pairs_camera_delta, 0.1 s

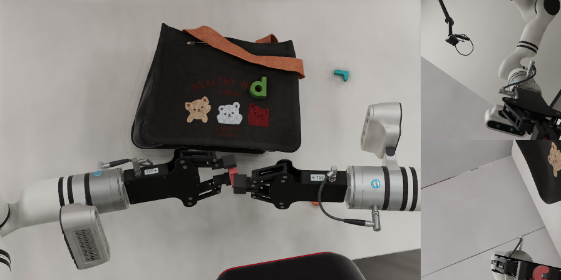R 41 59 802, -100 -2 9, 6 56 83, 6. L 22 41 815, 99 -17 4, 10 74 66, 26. Camera 1038, 0 -26 -97

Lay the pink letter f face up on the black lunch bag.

R: rotation rx=+0.1 ry=+0.0 rz=+0.1 grip=-6 | L: position x=-3 y=+1 z=+0 rotation rx=+0.0 ry=-0.1 rz=+0.1 grip=+1
